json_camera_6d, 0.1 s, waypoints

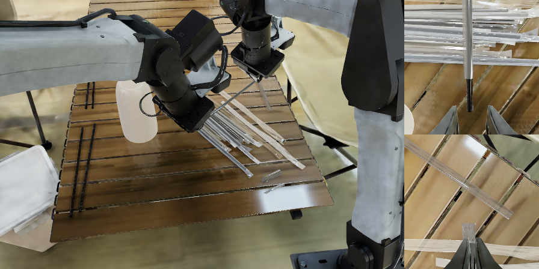R 136 -142 697, 20 37 91, 72 58 -39, 7. L -16 -28 582, 23 34 91, 72 57 -40, 25. Camera 551, 5 -60 -80
{"right": {"position": [0.136, -0.142, 0.697], "rotation": [0.668, -0.729, 0.151, 0.717, 0.576, -0.392], "gripper": 0.007}, "left": {"position": [-0.016, -0.028, 0.582], "rotation": [0.658, -0.744, 0.117, 0.718, 0.573, -0.396], "gripper": 0.025}}

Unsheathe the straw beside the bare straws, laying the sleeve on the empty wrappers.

{"right": {"position": [0.136, -0.142, 0.697], "rotation": [0.668, -0.729, 0.149, 0.717, 0.576, -0.393], "gripper": 0.000}, "left": {"position": [-0.012, -0.023, 0.601], "rotation": [0.681, -0.712, 0.172, 0.709, 0.584, -0.395], "gripper": 0.026}}
